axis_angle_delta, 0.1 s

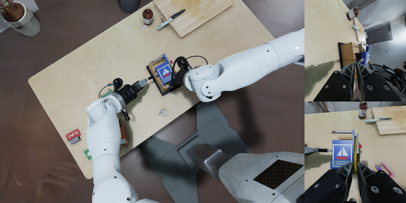R 458 -17 131, 48 -3 -88, -5 -100 0, 6. L 513 114 106, 20 -89 -42, -16 -45 88, 0. Camera 304 207 903, 14 -9 -99, -52 -85 0

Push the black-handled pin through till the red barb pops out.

right position: 0.0 0.0 0.0; gripper: 0.0
left position: 0.0 -0.4 0.0; rotation: -0.44 -0.72 0.53 0.1
